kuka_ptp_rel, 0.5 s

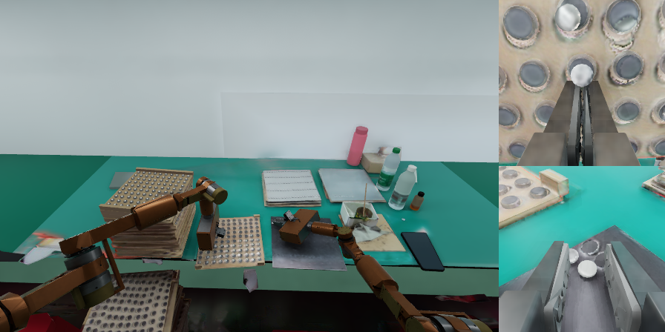R joints 150 -91 -69 -25 65 44 -91, 864 -115 20, 58 69 -42, 77 -64 1, 15. L joints 11 95 -36 -33 -53 82 47, 743 142 22, 1 -1 -100, -100 4 -1, 0. Base. Camera 158 0 742, 84 0 -54, 1 -100 0

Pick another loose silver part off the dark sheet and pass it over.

R: PTP_REL {A1 0.58, A2 0.00, A3 0.33, A4 1.41, A5 0.72, A6 -0.39, A7 -1.21}
R: GRIP(12.9)
L: PTP_REL {A1 0.01, A2 0.01, A3 0.01, A4 0.00, A5 0.01, A6 -0.06, A7 0.00}
L: GRIP(0.0)
